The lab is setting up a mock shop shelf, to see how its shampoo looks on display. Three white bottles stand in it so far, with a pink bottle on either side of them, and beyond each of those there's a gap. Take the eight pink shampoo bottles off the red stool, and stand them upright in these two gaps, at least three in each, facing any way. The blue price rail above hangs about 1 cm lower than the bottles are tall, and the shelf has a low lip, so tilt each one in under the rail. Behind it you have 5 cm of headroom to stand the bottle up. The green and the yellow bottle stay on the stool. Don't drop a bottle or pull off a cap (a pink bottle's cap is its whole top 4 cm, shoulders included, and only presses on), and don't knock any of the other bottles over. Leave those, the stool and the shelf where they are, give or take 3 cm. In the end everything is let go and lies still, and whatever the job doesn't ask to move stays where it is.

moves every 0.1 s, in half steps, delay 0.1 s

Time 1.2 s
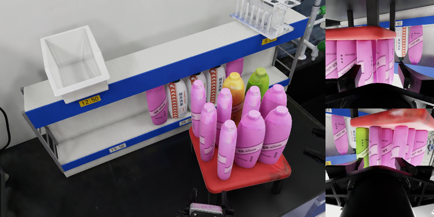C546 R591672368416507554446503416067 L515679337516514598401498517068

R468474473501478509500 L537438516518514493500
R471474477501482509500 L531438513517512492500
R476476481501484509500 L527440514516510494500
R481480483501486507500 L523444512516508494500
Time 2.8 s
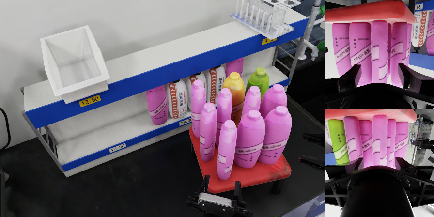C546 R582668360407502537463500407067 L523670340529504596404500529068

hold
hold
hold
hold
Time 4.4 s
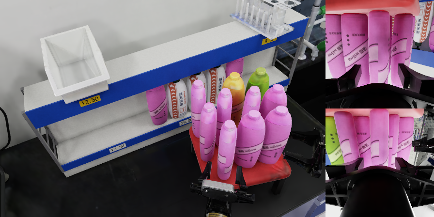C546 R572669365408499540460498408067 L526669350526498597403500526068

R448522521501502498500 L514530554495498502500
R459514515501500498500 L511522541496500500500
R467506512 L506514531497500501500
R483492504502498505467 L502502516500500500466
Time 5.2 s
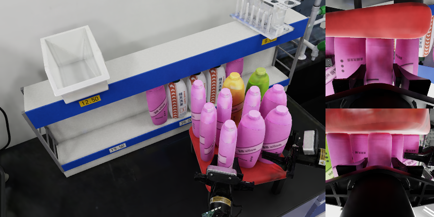C546 R561678370409508541459500409043 L530677362525506597403499525044

R503476497502498510491 L497486497505500498491
R513460490504498510490 L488470486505498498490
R524444484504498510490 L480454476506496496490
R540442482504498510490 L466454464505494498490
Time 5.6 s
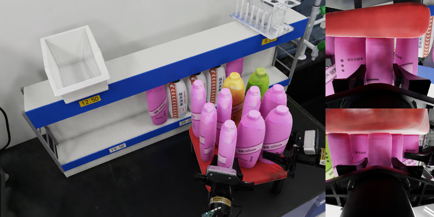C546 R562678369409509541459500409043 L529677361525508596403500525043

R551438483506498511490 L453454458510490498490
R563448490506504511490 L437460460514484497490
R570458499506508511490 L430468461513480499490
R573470518507516509490 L425476468513476499490
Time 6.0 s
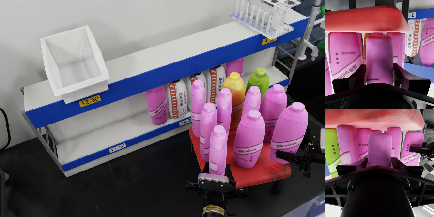C546 R571673366409509541459499409043 L521676354518510598402501518043

R573476533507522509490 L420480473513474499490
R565482545507526509490 L416484482513470501490
R558484553505530509490 L416486488513470501490
R550488561504532506490 L417486495510468502490
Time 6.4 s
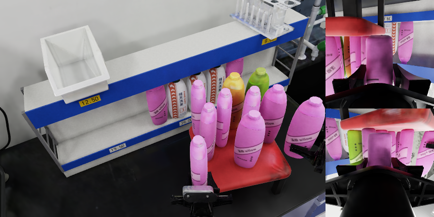C546 R583674372415509552447500415043 L507679349502511599400501502043

R546488565505534504490 L418486498510468502490
R542492570503532503490 L418488504506468501490
R536496574502532501490 L412492508504468500490
R531498576500530500490 L412496512502468501490
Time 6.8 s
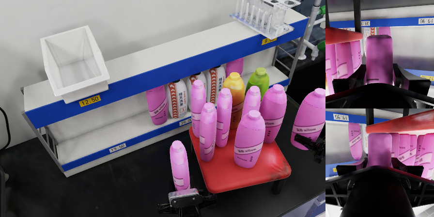C546 R592677382427512568432500427043 L493682348484515598401500483043

R526498576498528499490 L416492519502472501490
R526494581498528499490 L416488523502474501490
R523486584500526500490 L414484524502474501490
R520486585500524500490 L415486527500474500490
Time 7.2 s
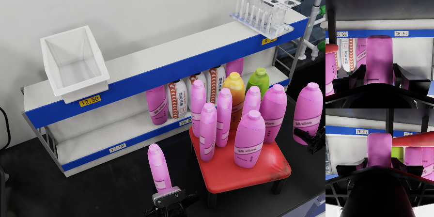C546 R598685394441524577420500439043 L479689349467524591406500466043

R519490584500524500490 L414490528498476499490
R519492582498522499490 L412494528496476498490
R520492585498522499490 L410496527496476498490
R524494586499522497490 L410496527496478498490
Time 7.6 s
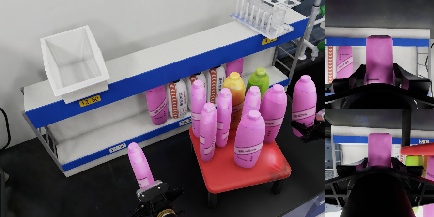C546 R602690405453533582413499450043 L466693352457534584411500454043

R524498586497520497490 L410494527496480498490
R525502585495520496490 L409492529496480498490
R525500585494518498490 L409490529496482498490
R525500585496518498490 L410488531498484499490
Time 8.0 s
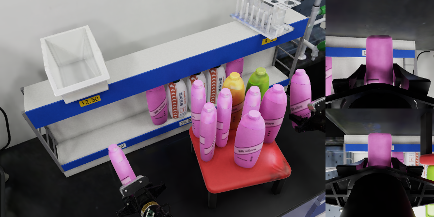C546 R606696417464543583408499460043 L453700354450545574417500444043

R527498585498518499490 L410486531498484499490
R525496585499516497490 L411482536500486500490
R527494585501516498490 L411478536501488503490
R526488587503514499490 L410472538503488503490
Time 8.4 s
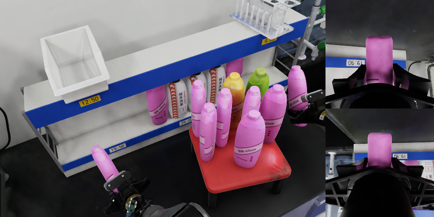C546 R611703429473552581405499469043 L440706358448554566422500438043

R524482582504512500490 L415464540505490504490
R516472564508510501490 L438454534508494508490
R509464556512506503490 L447446532509496508490
R503458554512504503490 L454442532511498511490
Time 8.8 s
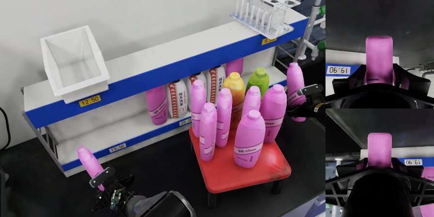C546 R614708439480558579403500476043 L428712362447560560426500433043

R503454554514504502490 L455438533512498512490
R503452549514504502490 L459434530512498512490
R502450542514502502490 L465432526514498513490
R501446538516502503490 L469428526514498513490
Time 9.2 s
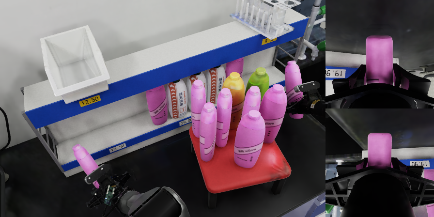C546 R615710444482559578403500477043 L424713365447561559426500433043

R500444535516502503490 L472426525514498513490
R497440533518502503490 L472424525514498513490
R497438533518500503490 L472422525516498513490
R497438533516500503490 L472422525516498513490
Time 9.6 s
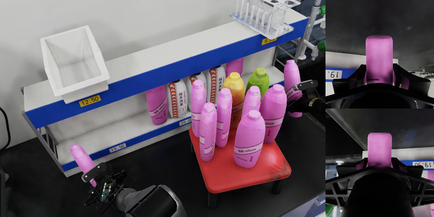C546 R615711447482560578402500478043 L421714367447562558426500432043

R496438529516500503490 L478420521516498513490
R497438523518500503490 L482420516515500515490
R498438519518500503490 L484418513515500515490
R498436519518500503490 L484418513515498515490
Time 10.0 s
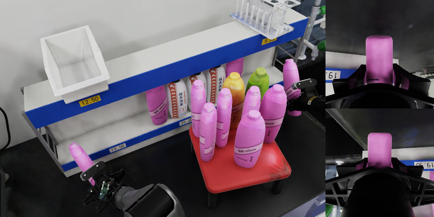C546 R615711449483560578402500478043 L420715368447562558426500432043

R498436519518500503490 L486418513515500515490
R497436518518500503490 L486418513515500515490
R497440516518500503490 L486424512516498513490
R497452512514500502490 L492438509513500510490
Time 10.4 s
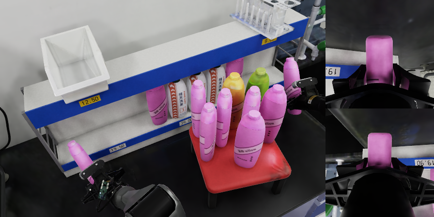C546 R615709450482558579402500479043 L419711369446560559426500432043

R499470508510500502490 L493462506508500508490
R500486504 L497484503
hold
hold
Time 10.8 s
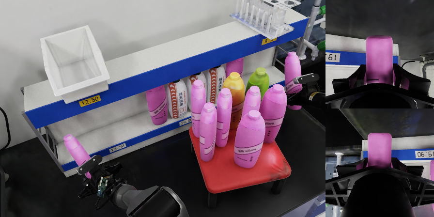C546 R615704451482554582402500478043 L418705370443555561427500432043

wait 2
R496482524 L486482518502500501490
R493466547503500499490 L470462535504500502490
R490458563 L460448548505500504490
R491464566501502498490 L456446551
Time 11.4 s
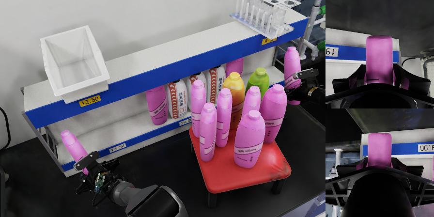C546 R614699456482551584402500479043 L415700374442553562427500432043

R497488542 L472468534
R494488539 L473480532
R491474546 L468474539
R489462552 L463462545
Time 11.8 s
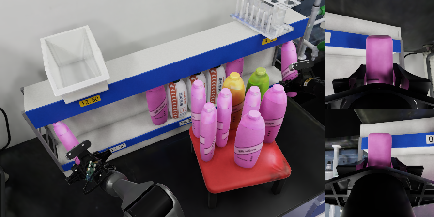C546 R613696465483552584402501479043 L409696380442553562427500432043

R490462548 L464452543
R493462543 L469452537
R492462538500500500490 L471454531500500500490
R492466538508500501490 L472456529505500504490
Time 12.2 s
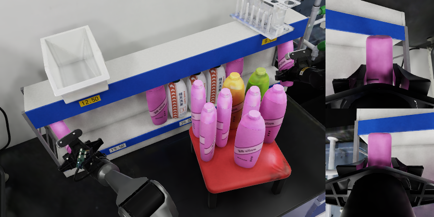C546 R611690473483551584402501479043 L402690388442552563427500432043

R492468538514500502490 L474458530509500508490
R492472538524498504490 L474464530517500516490
R492472538532498507490 L474466530524500521490
R490468539538498508490 L474462530530500526490
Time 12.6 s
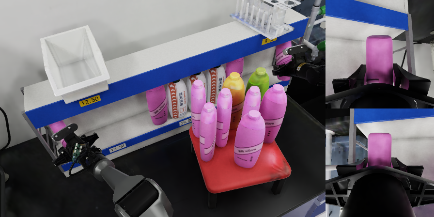C546 R610688480482545588402501479043 L397688393440547565427499432043

R491466537540498508490 L474456530533500529490
R490466535542498509490 L475450528535500530490
R492466534544500510490 L477448527536500533490
R492476534542500509490 L477454527534500532490
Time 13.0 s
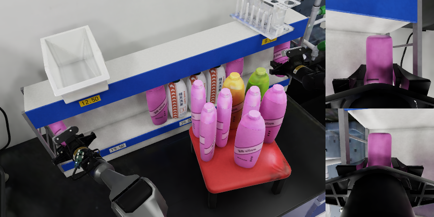C546 R608687486479527594402501478043 L392689398435530570427500432043

R492482534540500508490 L477460527534500532490
R493496525530500506490 L482476521527500524490
R493502517522500505490 L489488515521500518490
R494494508516500504490 L494482508514500513490
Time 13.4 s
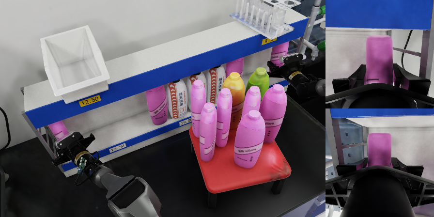C546 R607692491479512597402501479043 L388693402433513573427500432043

R495488507512498503490 L498478506513500510490
R494482504512498503490 L500478504509500508490
R495484502510498502490 L501484503507500505490
R496486500508500501490 L501490503505500504490
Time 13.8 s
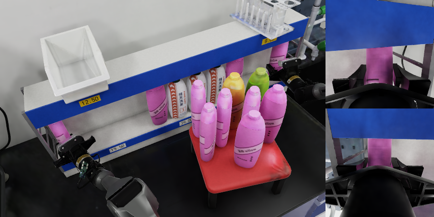C546 R607696492479509597402501479043 L388695403432507573427500432043

R496490500 L501494503
R496496500 L501498503
R496502500 L502506501501500498490
R496504498 L502510501
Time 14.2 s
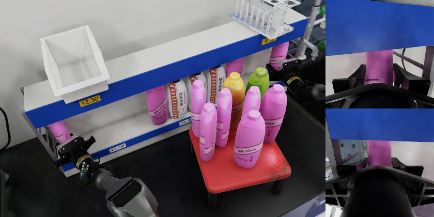C546 R607696493479506598402501479043 L387695404432504573427499432043

R496506498 L502510501
R496508498 L502512501
R496508498496498498514 L503512499495500496514
R496508498494498499510 L504510500495500496510
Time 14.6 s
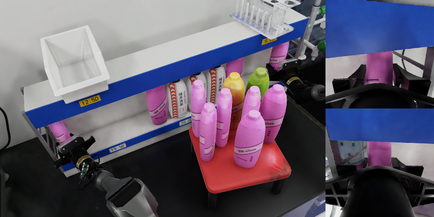C546 R607695493479503598402501479045 L387695404432503573427499432045

R497508497494500499505 L504512500496500494505
R498520495490500498500 L504520500494500493500
R499526493488500497500 L504520500494500493500
R499526493490500498500 L504520500494502493500
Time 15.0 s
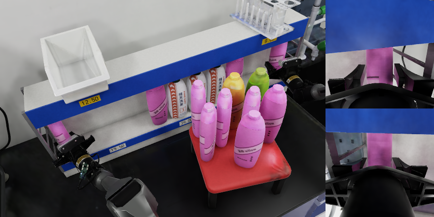C546 R607693493479501598402501479052 L387694404432501573427500432053

R498524495490500498500 L504518500494502493500
R498520495492500499500 L504514500
R497512497 L503508499
R496506498
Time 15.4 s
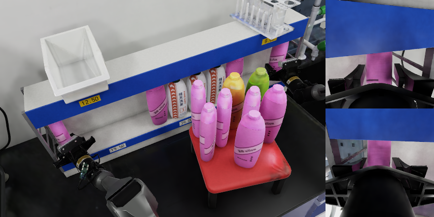C546 R607696493479505598402501479052 L387696404432505573427500432053

hold
hold
hold
hold
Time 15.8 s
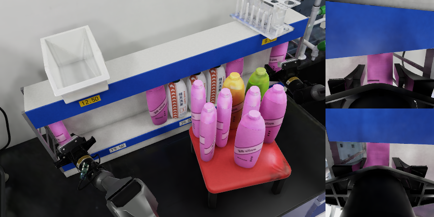C546 R607696492478506597402501478052 L387696404432505574426500432053

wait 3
R504498480 L511500485
R508498460 L523500473
R513494438 L538496457
R516488426 L545488452
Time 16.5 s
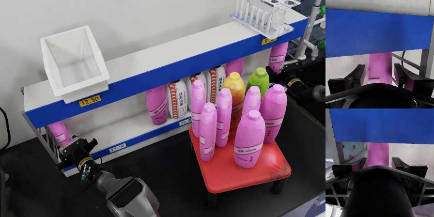C546 R608697488479507597402501479052 L390697401433508573426500432053

R517482420 L549484447
R516478418 L552482444
R510484446 L535488463
R506482446503498499500 L538492468
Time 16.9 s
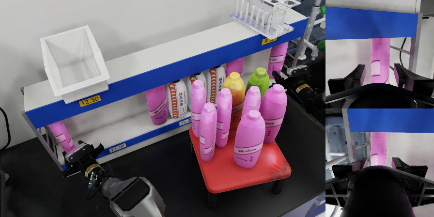C546 R610693476479506597402501479052 L398694392433506574426500432053

R503482436 L545494465
R501490446 L538500473
R498488443500496500514 L545498476499504502519
R497486436500494500514 L554496475500504500519
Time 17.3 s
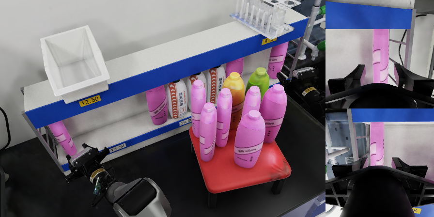C546 R611688466478505597403501478055 L404690386433505574426500433057

R498494449498496499508 L546502483498504499511
R491492444498494499500 L554500486500506500500
R488492436498492499500 L560500482498506499500
R490502448496494498500 L549506486
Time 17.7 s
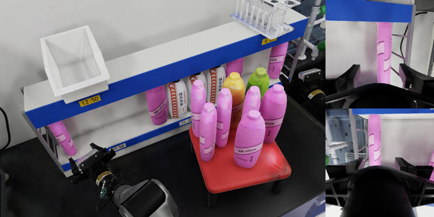C546 R611682457476504597403501476066 L412687382434505575425500434072

R487502444496492498500 L553506488498506499500
R484502436496490498500 L559506484498508499500
R487508449496492498500 L549512488498506499500
R484510445494492498500 L553510488496506498500
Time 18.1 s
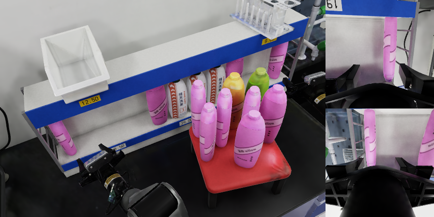C546 R610678446473503596404501473066 L421683378436504577423500436072

R483508438494490498500 L562510487496508498500
R485516452494492498500 L547516492496506498500
R485520448493490497500 L550516489496508498500
R482522440490488498500 L558516486496508498500
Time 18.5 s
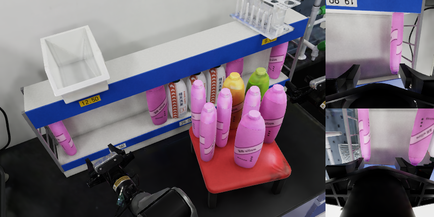C546 R608673437469501595405501469066 L430680375439503580420500439072

R485526454490490498500 L547520492494506498500
R480530450488488497500 L551520492494508498500
R476530440489486495500 L557520488494510498500
R473532425487484495500 L571520482493512497500
